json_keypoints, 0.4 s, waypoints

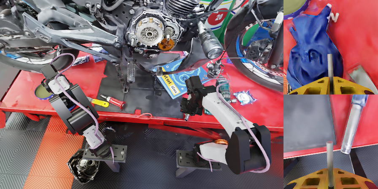R 215 -167 101, 20 5 -98, -17 -98 -9, 4. L 275 481 114, 40 30 -87, 67 -74 6, 4. Camera -197 41 856, 55 3 -84, 8 -100 1
{"right": {"points": [190.8, -173.4, 218.5, 217.4, -155.2, 102.2, 213.2, -179.2, 100.1]}, "left": {"points": [226.9, 445.8, 217.9, 283.1, 472.4, 114.6, 267.3, 489.9, 113.2]}}

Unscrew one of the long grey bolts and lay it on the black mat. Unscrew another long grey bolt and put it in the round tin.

{"right": {"points": [257.0, -117.2, 168.1, 269.6, -102.6, 49.2, 267.0, -122.4, 48.2]}, "left": {"points": [274.6, 561.3, 202.8, 318.6, 595.3, 96.0, 303.7, 608.5, 95.9]}}
